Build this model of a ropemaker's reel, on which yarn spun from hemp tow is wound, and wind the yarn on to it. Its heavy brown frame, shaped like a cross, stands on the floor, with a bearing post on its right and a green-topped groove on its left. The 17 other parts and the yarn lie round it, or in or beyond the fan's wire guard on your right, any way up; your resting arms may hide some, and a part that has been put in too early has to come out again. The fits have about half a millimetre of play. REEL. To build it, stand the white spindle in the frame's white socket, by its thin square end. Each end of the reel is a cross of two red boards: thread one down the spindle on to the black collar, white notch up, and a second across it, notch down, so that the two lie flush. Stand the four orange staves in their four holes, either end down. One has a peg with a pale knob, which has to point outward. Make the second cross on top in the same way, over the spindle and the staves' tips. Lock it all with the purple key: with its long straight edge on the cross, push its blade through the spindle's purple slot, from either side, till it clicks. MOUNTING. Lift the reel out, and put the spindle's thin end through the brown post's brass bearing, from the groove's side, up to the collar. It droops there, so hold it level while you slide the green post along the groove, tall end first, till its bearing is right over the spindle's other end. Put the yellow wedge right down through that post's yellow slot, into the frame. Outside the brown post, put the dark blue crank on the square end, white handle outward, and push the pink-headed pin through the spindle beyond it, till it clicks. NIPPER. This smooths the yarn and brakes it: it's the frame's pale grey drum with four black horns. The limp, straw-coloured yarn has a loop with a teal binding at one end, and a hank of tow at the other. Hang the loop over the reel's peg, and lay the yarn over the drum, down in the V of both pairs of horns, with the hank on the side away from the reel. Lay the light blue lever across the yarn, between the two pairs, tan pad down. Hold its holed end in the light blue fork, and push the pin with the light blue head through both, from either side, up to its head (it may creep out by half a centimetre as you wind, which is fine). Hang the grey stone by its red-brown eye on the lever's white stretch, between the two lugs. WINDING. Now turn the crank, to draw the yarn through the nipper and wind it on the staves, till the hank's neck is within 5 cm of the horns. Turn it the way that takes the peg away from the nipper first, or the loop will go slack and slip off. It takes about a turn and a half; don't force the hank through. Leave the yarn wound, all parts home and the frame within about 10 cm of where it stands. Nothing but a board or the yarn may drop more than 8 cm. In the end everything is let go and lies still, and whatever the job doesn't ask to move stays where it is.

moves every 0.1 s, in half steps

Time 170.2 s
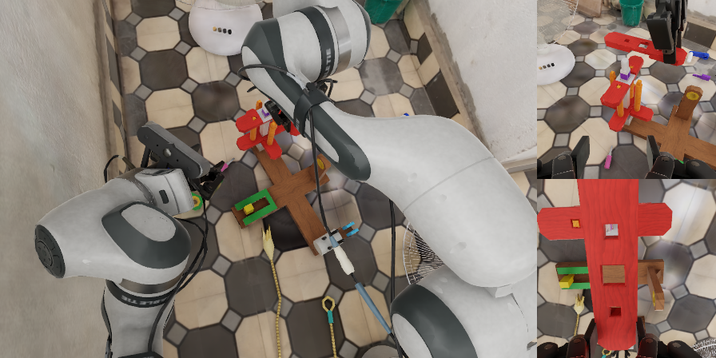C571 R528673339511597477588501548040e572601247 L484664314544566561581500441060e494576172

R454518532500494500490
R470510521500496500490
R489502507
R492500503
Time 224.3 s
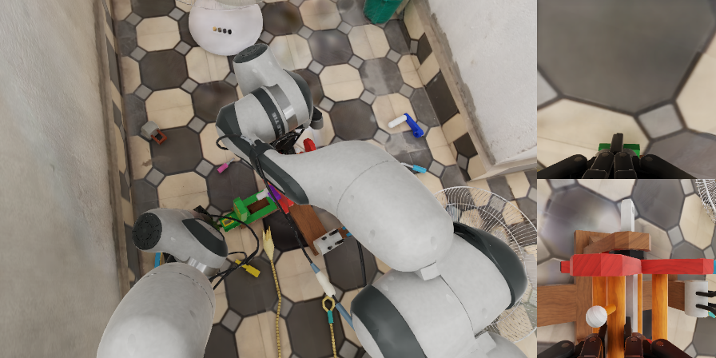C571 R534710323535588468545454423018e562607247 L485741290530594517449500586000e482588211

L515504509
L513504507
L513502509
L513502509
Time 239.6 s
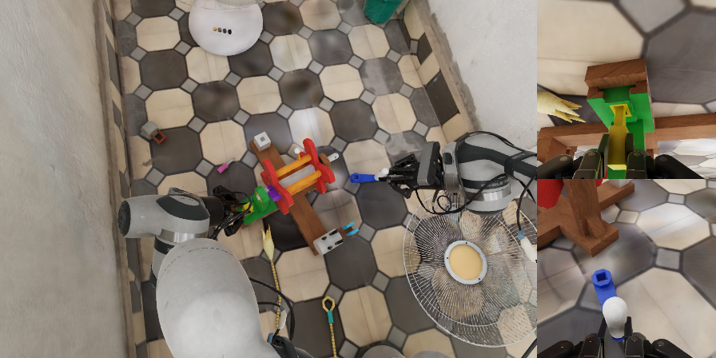C571 R605736330433571521530500596019e637601237 L504728301566572522468500595020e499591217

L500514502
L500514500
L500512500
L502514500
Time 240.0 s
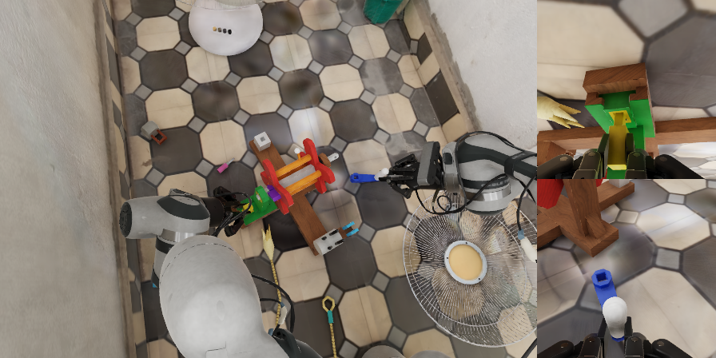C571 R605736330433571521530500596019e637601237 L504730301566572522468500595020e500592219

L500518500
L498518500
L500514498
L500512498
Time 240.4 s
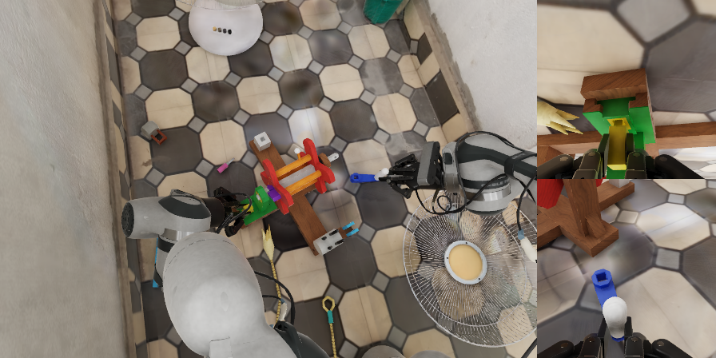C571 R605736330433571521530500596019e637601237 L504732301566572522468500595020e500593221

L498514498
L498518498
L498512498
L498508498
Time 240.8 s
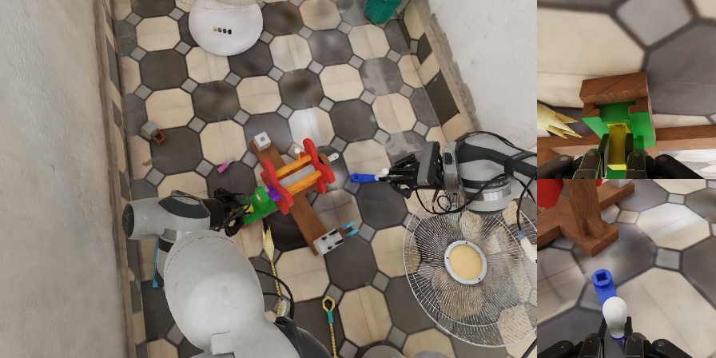C571 R605736330433571521530500596019e637601237 L504734301566571522468500595020e500594222

L498508498
L498508498
L498508498
L498508498
L498508498
L498508498
R514508495 L498508498500502502514
R527516488 L498508498500502502510
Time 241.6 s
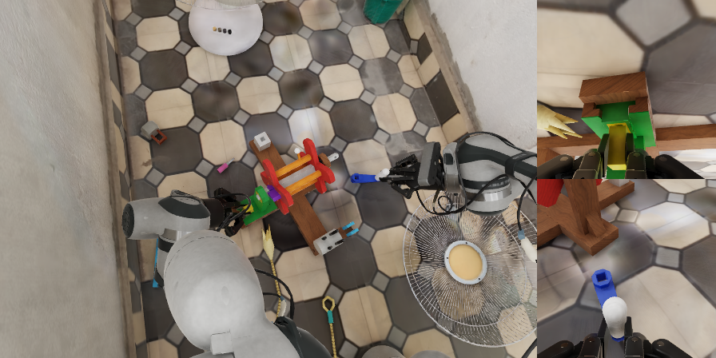C571 R606736329433571521530500595019e637601237 L504734301566572522469499595023e500594222

R541524481 L498508498500500500510
R543526481498500504490
R533520489 L500494504
R522514494 L500496500
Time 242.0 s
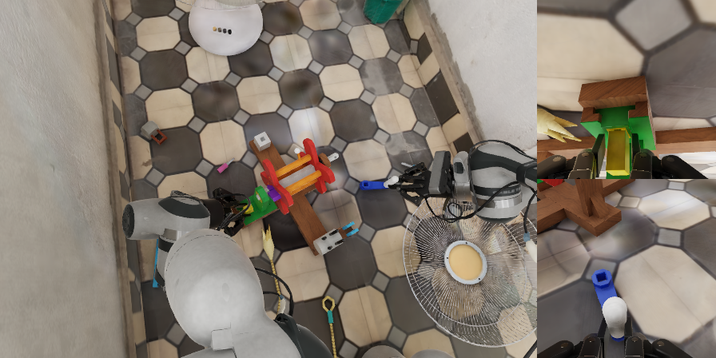C571 R614740325431570521530501595019e641604236 L504735301566571523469499595029e500595222

R506510500
R500508500
R500508502
R502506502
